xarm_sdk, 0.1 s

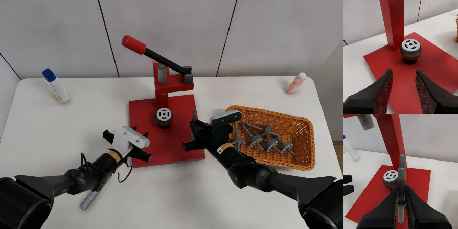R 374 -76 168, 79 48 -38, 43 -88 -20, 10. L 368 98 122, 76 -46 -46, -52 -85 0, 35. Camera 6 5 927, 47 -1 -88, -2 -100 0
right.set_servo_cartesian([373.8, -76.0, 168.3, -151.9, -64.2, 0.6])
right.set_gripper_position(85)
left.set_servo_cartesian([367.5, 98.1, 122.0, -179.8, -62.5, -31.4])
left.set_gripper_position(299)

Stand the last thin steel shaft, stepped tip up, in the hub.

right.set_servo_cartesian([402.3, -50.8, 171.5, -156.2, -74.9, 8.7])
right.set_gripper_position(0)
left.set_servo_cartesian([367.6, 98.1, 122.1, -179.9, -62.5, -31.4])
